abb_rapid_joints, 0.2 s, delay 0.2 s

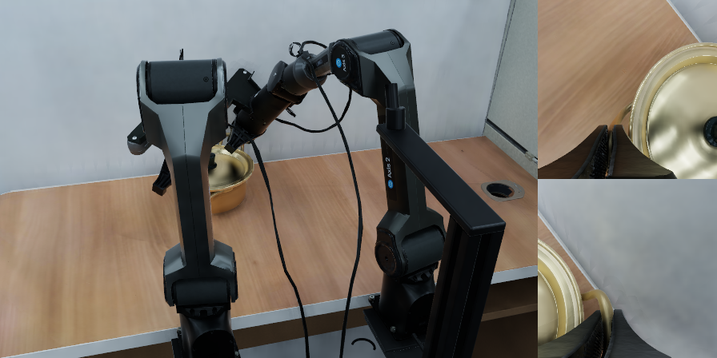R joints 10 111 -71 35 19 -66, 465 23 85, 56 36 -75, 73 -64 23, 8. L joints -11 83 -45 19 38 -74, 310 151 93, 39 12 -91, 74 -63 23, 6. Camera -640 216 693, 82 -20 -53, -23 -97 1
T_ROB_R: MoveAbsJ [10.3,111.3,-71.2,34.8,18.5,-66.2], vmax, fine, tool0;
T_ROB_R: g_MoveTo 8.1;
T_ROB_L: MoveAbsJ [-11.0,82.7,-45.2,18.7,38.1,-73.7], vmax, fine, tool0;
T_ROB_L: g_MoveTo 5.9;

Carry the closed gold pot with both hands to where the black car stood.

T_ROB_R: MoveAbsJ [9.3,105.6,-75.0,21.3,27.0,-52.5], vmax, fine, tool0;
T_ROB_R: g_MoveTo 0.0;
T_ROB_L: MoveAbsJ [-11.5,79.6,-53.8,14.1,49.4,-66.3], vmax, fine, tool0;
T_ROB_L: g_MoveTo 0.2;
